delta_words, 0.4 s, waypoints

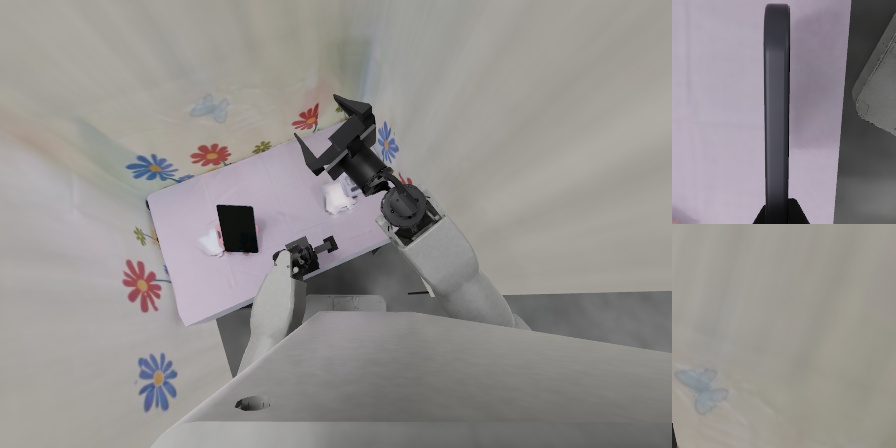R -27 338 297, -66 -9 75, 73 -29 61, 90. L -85 757 137, 7 97 24, 41 19 -89, 6. Base. Head 0 72. Camera 970, 1 95 30, 100 -1 0

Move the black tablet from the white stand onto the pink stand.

R right 0 tipaway 0 close 1 L right 0 tipaway 0 close 6 B499484477
